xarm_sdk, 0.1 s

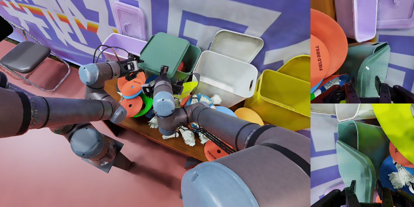R 452 172 213, 80 35 -49, -52 -1 -85, 48. L 455 294 213, 81 -30 -50, 53 0 85, 48. Camera -13 8 804, 43 18 -88, 41 -91 1
right.set_servo_cartesian([452.2, 172.3, 212.6, -119.9, 10.2, -72.2])
right.set_gripper_position(466)
left.set_servo_cartesian([454.6, 294.0, 213.5, 120.5, 9.2, 74.9])
left.set_gripper_position(463)

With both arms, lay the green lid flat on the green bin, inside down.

right.set_servo_cartesian([446.9, 169.0, 217.3, -119.8, 10.2, -72.2])
right.set_gripper_position(468)
left.set_servo_cartesian([448.2, 295.8, 218.1, 120.3, 9.3, 74.8])
left.set_gripper_position(462)
